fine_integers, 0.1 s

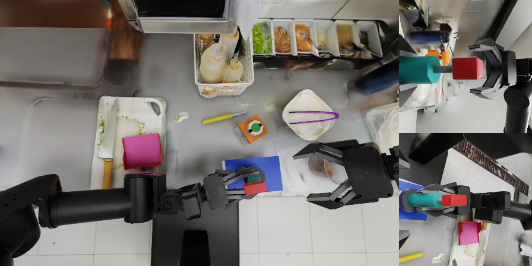R 262 -215 317, -18 68 -71, 97 26 0, 75. L 245 -146 219, 25 -96 12, -97 -25 0, 30. Camera 293 -6 707, 14 -1 -99, 0 -100 1
26192,-21516,31741,-14896,-19398,-6178,7459,24453,-14648,21874,12948,-9948,14597,2993

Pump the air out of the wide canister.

26083,-21245,31452,-14904,-19375,-6179,6548,24256,-14664,20509,12954,-9937,14538,1860
